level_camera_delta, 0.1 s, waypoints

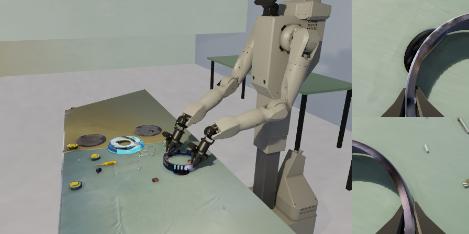R -46 855 1711, -45 78 -43, -69 0 72, 11. L 97 862 1569, -49 77 -40, -64 -1 77, 11. Base. Camera 898, 0 34 94, 100 0 0

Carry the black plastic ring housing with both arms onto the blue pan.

R500500502501499500489 L500498498498500500489 B500500501
